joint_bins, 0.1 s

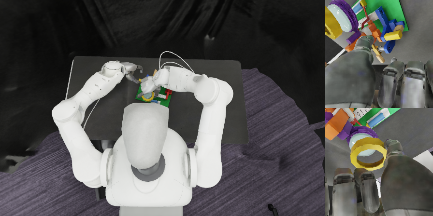R joints 119 -12 -53 83 -99 -24 32, 416 17 143, 7 4 -100, -1 -100 -4, 71, tips -49 -59 201, -46 -144 198, -17 -77 100, 3 -78 93, 23 -84 83. L joints 82 -37 -1 73 -83 25 -6, 541 80 123, -16 -34 -93, 98 -13 -13, 65, tips -52 59 201, -51 135 201, -20 75 101, 1 77 96, 18 80 85. Camera -9 -42 1240, 30 -2 -95, -2 -100 1

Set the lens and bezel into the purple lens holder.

128 128 128 127 128 128 129 74 128 128 128 128 128 128 128 128 128 128 128 128 128 128 128 127 128 128 128 128 127 127 180 128 128 128 128 128 128 128 128 128 128 128 128 128 128 128
